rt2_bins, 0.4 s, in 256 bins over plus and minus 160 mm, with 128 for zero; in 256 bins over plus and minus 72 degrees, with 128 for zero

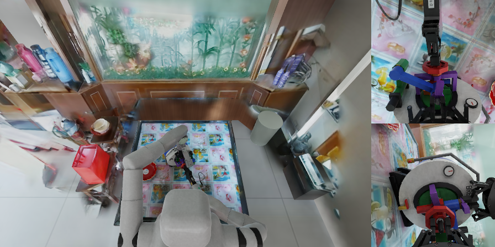R 441 16 111, 89 46 -2, 9 -12 99, 17. L 499 44 174, 0 -2 -100, -44 90 -1, 9. Camera -72 14 1237, 64 0 -77, 2 -100 1

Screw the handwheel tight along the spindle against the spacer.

0 128 128 127 128 128 128 16 128 128 128 128 128 128 255
